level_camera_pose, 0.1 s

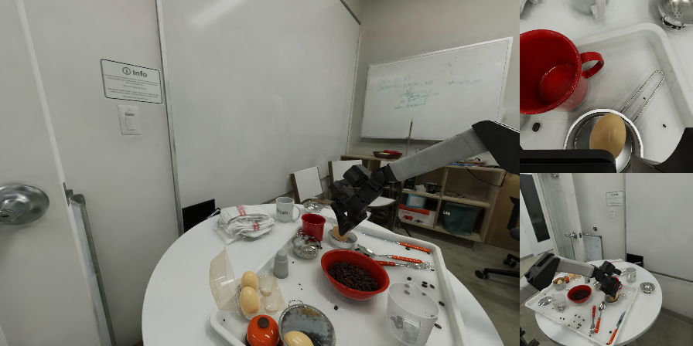R 322 369 639, -36 84 42, 77 1 64, 58. Camera 426, 0 24 97, 100 -1 0
R580592410464584542577501564058

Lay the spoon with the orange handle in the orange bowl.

R578574413460577549577499564058
